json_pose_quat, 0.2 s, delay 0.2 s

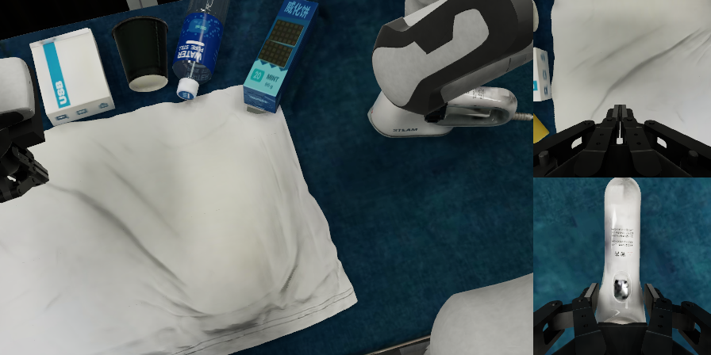R 388 -323 75, -7 -16 -98, -94 35 1, 50. L 371 229 139, 0 -17 -99, -100 -4 0, 1. Camera -8 22 849, 39 -10 -92, -24 -97 0
{"right": {"position": [0.388, -0.323, 0.075], "rotation": [0.075, 0.570, -0.817, 0.047], "gripper": 0.050}, "left": {"position": [0.371, 0.229, 0.139], "rotation": [0.060, 0.718, -0.691, 0.060], "gripper": 0.001}}

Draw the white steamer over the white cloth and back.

{"right": {"position": [0.387, -0.322, 0.073], "rotation": [0.072, 0.566, -0.819, 0.049], "gripper": 0.085}, "left": {"gripper": 0.000}}
